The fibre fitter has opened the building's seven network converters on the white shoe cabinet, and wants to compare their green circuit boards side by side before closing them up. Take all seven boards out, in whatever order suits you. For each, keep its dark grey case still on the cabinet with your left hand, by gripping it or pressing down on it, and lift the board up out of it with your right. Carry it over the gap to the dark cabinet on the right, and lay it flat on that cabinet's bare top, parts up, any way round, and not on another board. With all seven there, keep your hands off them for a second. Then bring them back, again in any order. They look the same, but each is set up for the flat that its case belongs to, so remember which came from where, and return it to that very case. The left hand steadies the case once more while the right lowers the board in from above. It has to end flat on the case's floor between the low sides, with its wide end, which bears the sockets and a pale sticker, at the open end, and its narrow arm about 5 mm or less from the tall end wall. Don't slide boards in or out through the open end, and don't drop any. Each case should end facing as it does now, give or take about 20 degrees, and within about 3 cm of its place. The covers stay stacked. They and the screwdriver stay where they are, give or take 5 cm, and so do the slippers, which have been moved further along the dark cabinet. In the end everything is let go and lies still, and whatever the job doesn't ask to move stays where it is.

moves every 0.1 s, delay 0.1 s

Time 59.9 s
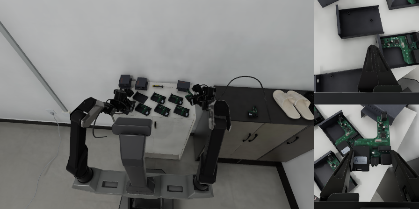C553 R561717427466557575591500541058 L464724419548560564580500440000

R579497498501518500490 L509474497507501495500
R578498498500518500490 L508473504507501495500
R578499499500518500490 L507472508508501495500
R579502499500518500490 L507472508508501495500
R579505500500518500490 L507472508507501495500
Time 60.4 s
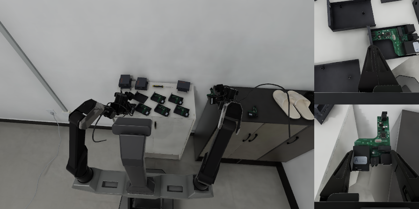C553 R598715427489555583599500513058 L465724415547561564580500440000

R579507501499518500490 L507472508507501495500
R578509503499517500490 L505480505506501496500
R577510505500516500490 L503488503504500497500
R566513507500513500490 L502495501
R556516508499510500490 L501497501
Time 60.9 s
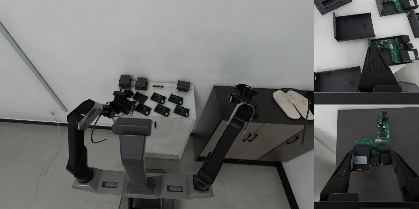C553 R635716429513555583599499484058 L466718417550555567580501440000

R538521509499506501490
R525524509499504501490
R512534508
R506539507
R503533504
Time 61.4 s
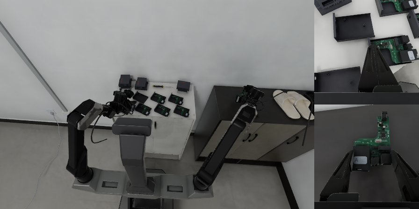C553 R649725433521555581597499476058 L466718417550555567580501440000

R500524502
R499512501
R499502501
hold
hold
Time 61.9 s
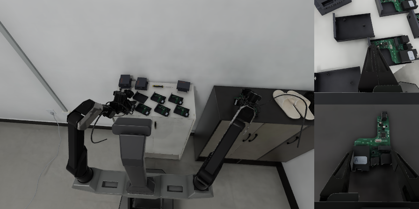C553 R650734434520556580597500476058 L466718417550555567580501440000

R499499501500500500514 L501507500499500501500
R499499501500500500512 L501512500498500501500
R499492501501500499508 L501521500497500502500
R500485500502500498500 L501529499495500503500
R499475496501500499500 L500527499496500503500
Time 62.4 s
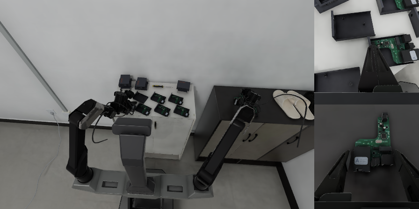C553 R650732434521556580597500476069 L467722417549556567580501440000

R497470492500500501500 L500520499497500502500
R490473492500498500500 L500514498497500502500
R484479495500497499500 L499512498498500502500
R467485494499494500500 L500509499
R452487494499490500500 L500506499
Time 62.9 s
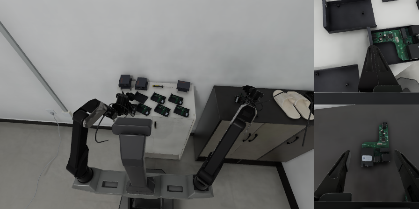C553 R645723431519556580597500477069 L467728417548560564580500440000

R437487493500486499500 L500504498
R431484492501485498500 L500505498
R427487490500484499500 L500505498
R427488490500483499500 L500504498
R427490490500483499500 L500504498
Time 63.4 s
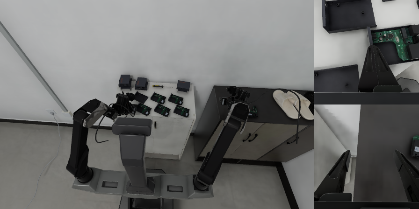C553 R614720426500558581600499501069 L467729417548559564580500440000

R427492490499483499500 L500504499
R427494490499483499500 L500504499
R426495490500482499500 L500503499
R426496490500482499500 L499503499
R426497490499482500500 L499503499
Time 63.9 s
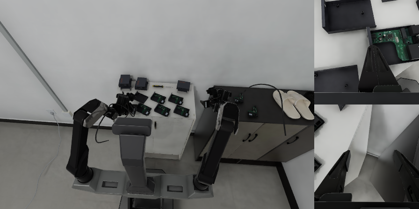C553 R579719421478560577596498529069 L467729417548559564580500440000

R426497489499482500500 L499503499
R427497489499482499500 L499503499
R426499488499482499500 L500503499
R426499489499482499500 L500503499
R427500488498482499500 L500503499
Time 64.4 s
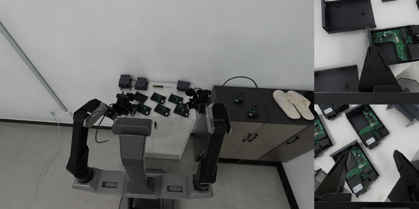C553 R548718417458561567584498553069 L467729417548559564580500440000

R427500489499482500500 L500502499
R426502489499482500500 L500502499
R426506488498483499500 L500502499
R428507489498484499500 L500502499
R430507489498484499500 L500502499
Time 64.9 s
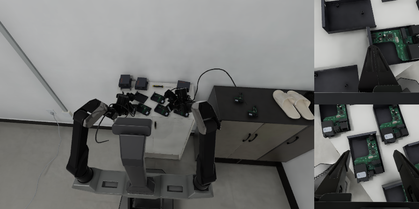C553 R513717411442562552566499575069 L467729417548559564580500440000

R443508491498487499500 L500502499
R454509493498490499500 L500502499
R470514496499495499500 L500502499
R481517499499497499500 L500502499
R490520500
